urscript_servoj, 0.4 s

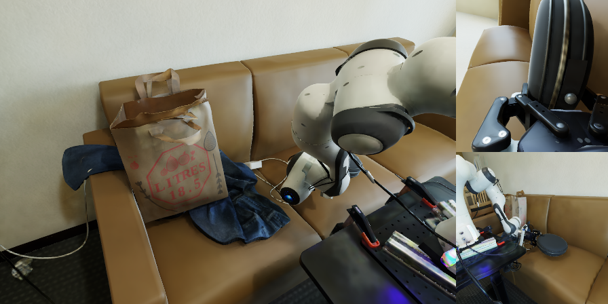R joints 42 87 -26 -100 -74 131 79, 495 -132 87, 39 -88 -26, -24 17 -96, 76. Camera 32 617 802, 64 -39 -67, -47 -88 6
servoj([0.7368, 1.5229, -0.4518, -1.7420, -1.2874, 2.2921, 1.3744])
rq_move(21)

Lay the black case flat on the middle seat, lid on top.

servoj([0.6739, 1.5590, -0.4079, -1.6841, -1.2966, 2.2367, 1.3274])
rq_move(146)
